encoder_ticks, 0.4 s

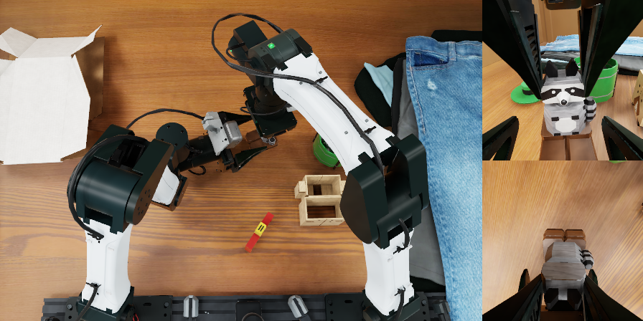R joints 31 124 111 -78 0 99, 357 -39 116, -1 -1 -100, -93 -36 1, 32. L joints -21 127 38 84 50 7, 353 -18 85, 34 -94 -6, -94 -33 -5, 69. Camera 29 35 866, 32 -3 -95, -1 -100 2
2404,3456,3308,1161,2045,3176,32,1812,3494,2477,3001,2616,2126,69

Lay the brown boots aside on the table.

2404,3443,3308,1161,2046,3177,26,1784,3534,2509,2987,2581,2106,70
